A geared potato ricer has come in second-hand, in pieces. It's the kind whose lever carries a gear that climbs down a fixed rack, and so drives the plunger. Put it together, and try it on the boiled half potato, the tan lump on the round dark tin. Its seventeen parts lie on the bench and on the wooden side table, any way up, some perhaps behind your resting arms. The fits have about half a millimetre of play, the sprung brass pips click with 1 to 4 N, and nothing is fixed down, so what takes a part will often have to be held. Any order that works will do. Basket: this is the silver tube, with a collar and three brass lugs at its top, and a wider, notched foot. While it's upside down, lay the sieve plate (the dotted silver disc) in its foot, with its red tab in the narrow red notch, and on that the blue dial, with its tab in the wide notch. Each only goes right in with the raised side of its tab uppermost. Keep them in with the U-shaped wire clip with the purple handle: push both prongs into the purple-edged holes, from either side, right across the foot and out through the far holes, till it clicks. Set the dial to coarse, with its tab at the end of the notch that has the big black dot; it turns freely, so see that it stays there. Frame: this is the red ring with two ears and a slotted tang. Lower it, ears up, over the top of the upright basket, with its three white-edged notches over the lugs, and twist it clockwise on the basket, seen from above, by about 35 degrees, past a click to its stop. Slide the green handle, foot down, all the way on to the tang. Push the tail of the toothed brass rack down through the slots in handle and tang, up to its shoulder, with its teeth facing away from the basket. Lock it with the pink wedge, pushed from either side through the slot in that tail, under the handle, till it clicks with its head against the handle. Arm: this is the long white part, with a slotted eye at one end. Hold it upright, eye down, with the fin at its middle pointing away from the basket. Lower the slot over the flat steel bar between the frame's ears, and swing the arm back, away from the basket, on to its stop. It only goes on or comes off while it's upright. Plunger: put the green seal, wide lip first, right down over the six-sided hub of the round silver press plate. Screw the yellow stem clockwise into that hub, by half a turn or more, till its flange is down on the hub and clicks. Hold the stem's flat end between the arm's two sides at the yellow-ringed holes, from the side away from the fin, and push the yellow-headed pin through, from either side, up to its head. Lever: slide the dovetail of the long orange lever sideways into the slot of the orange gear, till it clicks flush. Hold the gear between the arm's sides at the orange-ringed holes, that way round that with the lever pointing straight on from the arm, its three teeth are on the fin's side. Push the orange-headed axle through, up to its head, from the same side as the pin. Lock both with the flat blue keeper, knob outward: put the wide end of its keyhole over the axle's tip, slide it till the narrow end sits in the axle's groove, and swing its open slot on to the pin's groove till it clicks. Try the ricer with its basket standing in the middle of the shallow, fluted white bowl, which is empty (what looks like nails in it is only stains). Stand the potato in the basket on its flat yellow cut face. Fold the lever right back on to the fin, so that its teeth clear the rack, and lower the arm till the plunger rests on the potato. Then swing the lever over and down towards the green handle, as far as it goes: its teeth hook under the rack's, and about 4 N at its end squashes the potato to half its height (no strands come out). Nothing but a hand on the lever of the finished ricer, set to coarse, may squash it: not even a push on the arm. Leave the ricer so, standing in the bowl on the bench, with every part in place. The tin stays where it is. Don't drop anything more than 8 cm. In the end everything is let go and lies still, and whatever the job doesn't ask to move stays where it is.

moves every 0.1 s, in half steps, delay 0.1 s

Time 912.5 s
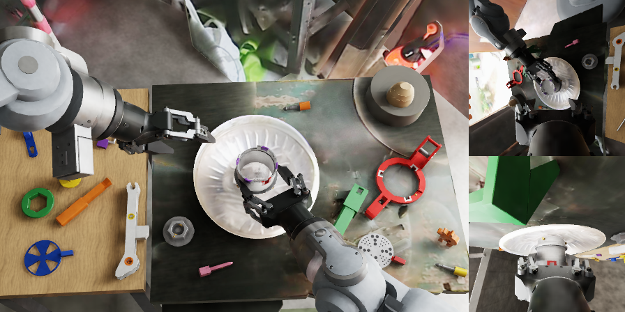C564 R509731352460548578411501454066e611693240 L485690343554582516416554505076e382602268

R500510500
R498504498
hold
hold
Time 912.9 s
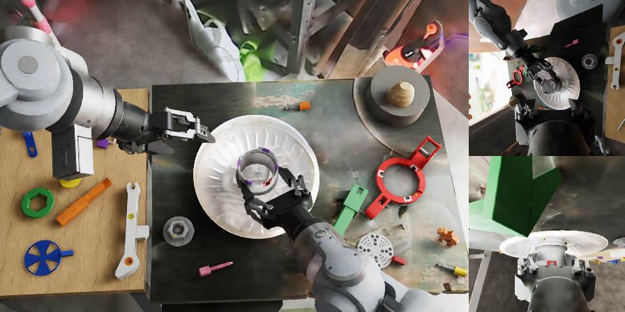C564 R509732352460548578411501454066e611693240 L485690343554582516416554505076e382602268

hold
R498500498500500500514
R498500498500500500511
R500500500500500500510
hold
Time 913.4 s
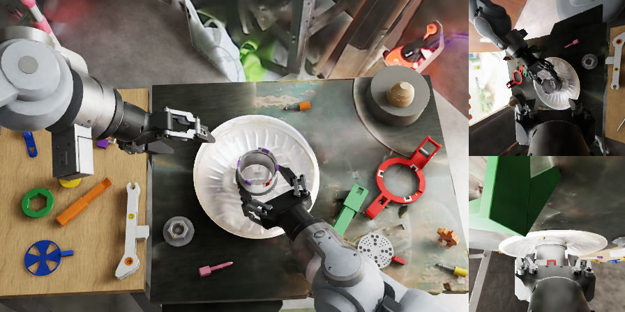C564 R509732352460548578411501454075e611694240 L485690343554582516416554505076e382602268

hold
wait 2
R508490483
R516480466
R536464449496494496491
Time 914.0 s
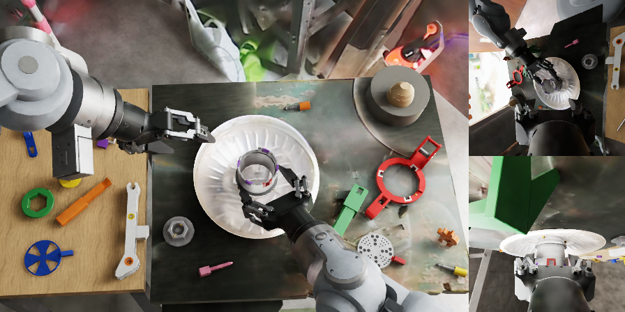C564 R510730349460548578411501454076e615691238 L485690343554582516416554505076e382602268

R552448444493486495491
R564446458495484495477
R563458467495482493482
R567466472495482491488e582416493
